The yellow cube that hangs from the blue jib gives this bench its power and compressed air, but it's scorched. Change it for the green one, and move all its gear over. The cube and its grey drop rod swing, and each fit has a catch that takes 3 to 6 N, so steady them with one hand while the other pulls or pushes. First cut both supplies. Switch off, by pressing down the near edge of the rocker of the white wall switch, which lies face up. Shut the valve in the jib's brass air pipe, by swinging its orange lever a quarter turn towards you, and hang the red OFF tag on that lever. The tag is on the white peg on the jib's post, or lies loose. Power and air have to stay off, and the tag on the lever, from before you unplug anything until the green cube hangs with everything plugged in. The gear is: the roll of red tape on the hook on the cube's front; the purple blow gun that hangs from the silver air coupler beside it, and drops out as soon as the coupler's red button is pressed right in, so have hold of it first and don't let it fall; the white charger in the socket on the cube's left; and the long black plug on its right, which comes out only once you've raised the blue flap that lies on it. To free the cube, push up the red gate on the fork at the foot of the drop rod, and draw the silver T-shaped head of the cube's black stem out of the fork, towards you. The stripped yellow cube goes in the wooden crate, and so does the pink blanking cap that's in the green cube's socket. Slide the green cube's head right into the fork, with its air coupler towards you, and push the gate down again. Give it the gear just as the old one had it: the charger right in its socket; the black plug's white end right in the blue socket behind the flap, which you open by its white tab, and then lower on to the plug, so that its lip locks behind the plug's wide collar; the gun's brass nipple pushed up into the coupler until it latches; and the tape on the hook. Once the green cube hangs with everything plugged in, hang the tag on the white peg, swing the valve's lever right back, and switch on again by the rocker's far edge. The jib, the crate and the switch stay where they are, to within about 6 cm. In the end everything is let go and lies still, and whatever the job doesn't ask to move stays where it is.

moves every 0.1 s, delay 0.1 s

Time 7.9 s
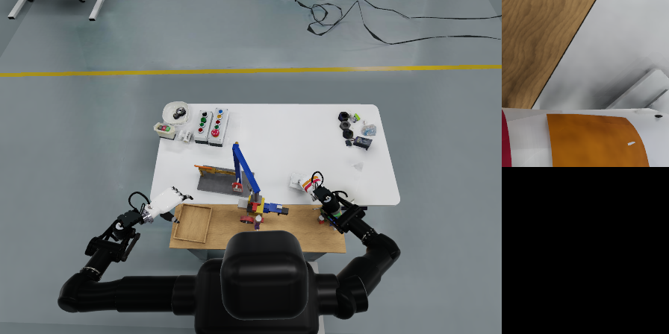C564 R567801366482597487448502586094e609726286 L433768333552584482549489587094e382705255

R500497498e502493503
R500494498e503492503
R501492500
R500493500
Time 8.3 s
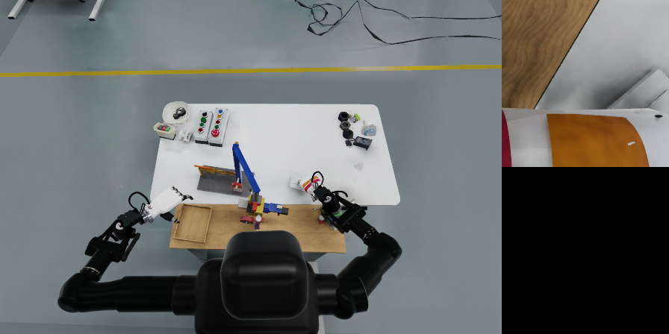C564 R567799365482597486448503585094e609725287 L433768333552584482549489587094e382705255

R500492501
R500492501
R500492501
R500493500
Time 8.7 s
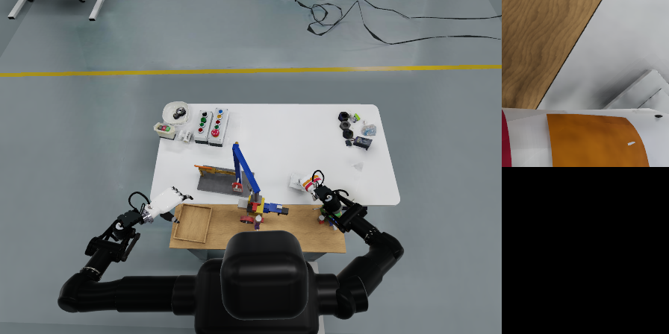C564 R567796365482597486448503585094e610723287 L433768333552584482549489587094e382705255

R500496501
R500498501
hold
hold
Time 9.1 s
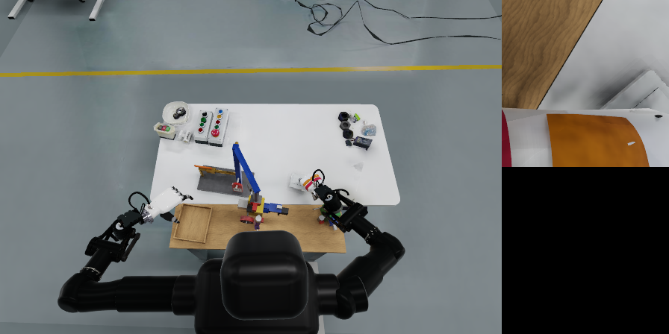C564 R567795365482597486448503586094e610723287 L433768333552584482549489587094e382705255

R500502500
R500505500
R500506499
R500507498
R500508499
R500507499
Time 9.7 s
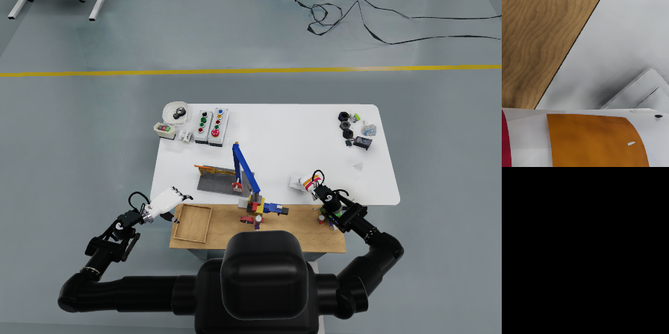C564 R567797366482597487449502586094e610724287 L433768333552584482549489587094e382705255

R499507498
R499508498
R500507498
R500507498
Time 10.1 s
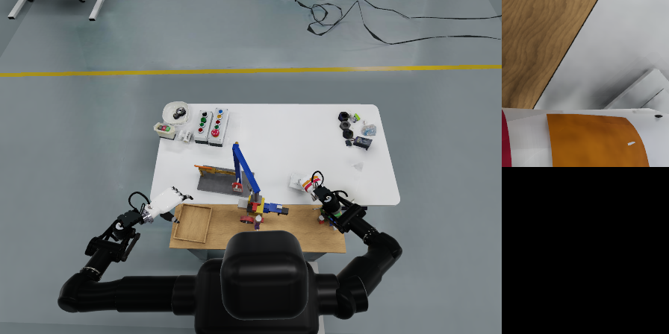C564 R567800366482597486449502586094e609725287 L433768333552584482549489587094e382705255

R500508499
R500507498
R500501498
R500498497
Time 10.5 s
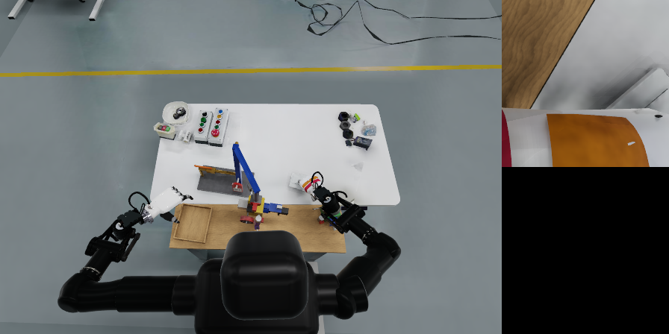C564 R567801366482597487448502586094e609725287 L433768333552584482549489587094e382705255

R500496498
R500494500
R500492501
R500492500
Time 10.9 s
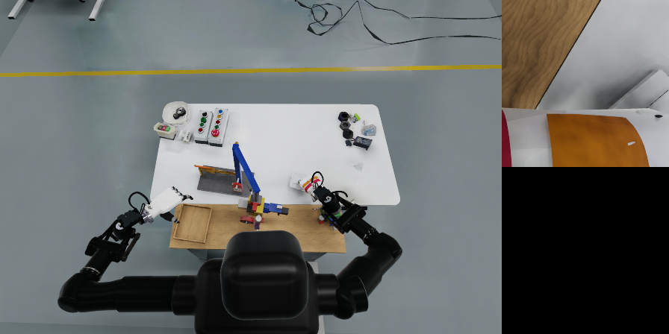C564 R567799365482597486448503586094e609725287 L433768333552584482549489587094e382705255

R500492500
R500492500
R500492501
R500495501
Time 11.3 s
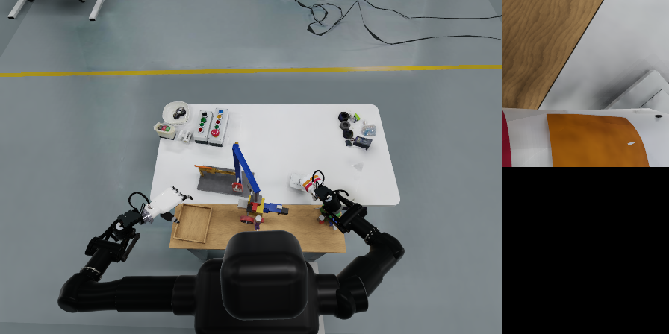C564 R567796365482597486448503586094e610723286 L433768333552584482549489587094e382705255

R500497501
hold
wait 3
R500503500
R500506500
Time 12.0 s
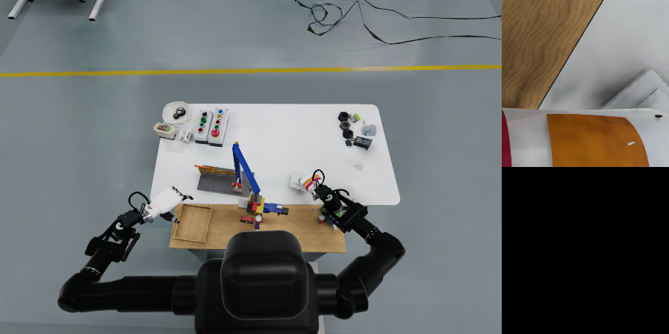C564 R567795365482597486448503586094e610723287 L433768333552584482549489587094e382705255

R500508499
R500509498
R500509499
R499509499
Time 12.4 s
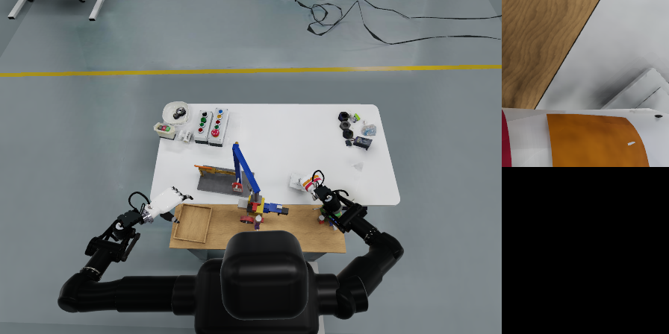C564 R567798366482597487449502586094e609724287 L433768333552584482549489587094e382705255

R499510498
R500510498
R500509498
R499509499
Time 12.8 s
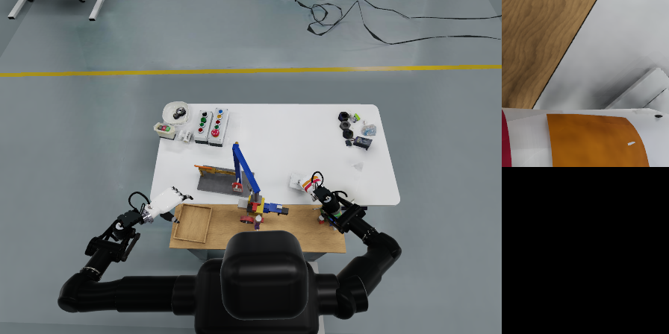C564 R567801366482597487449502586094e609725287 L433768333552584482549489587094e382705255

R499504499
R500500497
R501497496
R501494498
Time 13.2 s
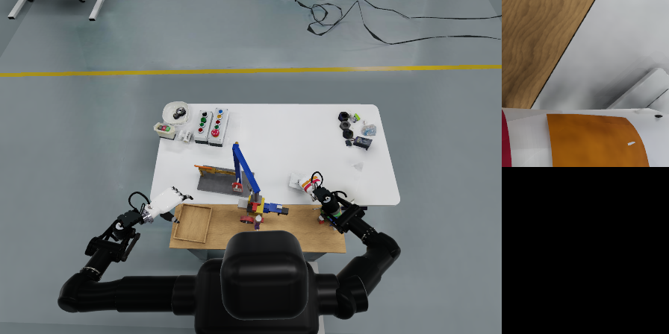C564 R567801365482597486448503586094e609725287 L433768333552584482549489587094e382705255

R500493500
R499493500
R500493500
R500492500
